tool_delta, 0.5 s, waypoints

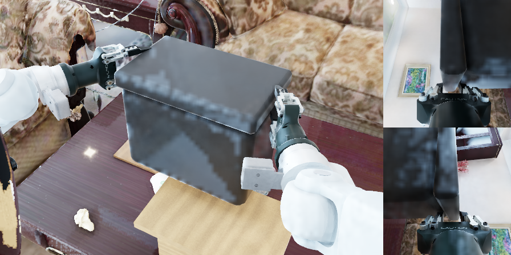R 162 463 609, -1 11 99, 6 -99 11, 39. L -99 467 763, 85 3 53, -2 100 -2, 37. Camera 937, 0 66 75, 100 0 0

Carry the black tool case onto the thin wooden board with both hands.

R545490680499514498461 L347523524503487500463
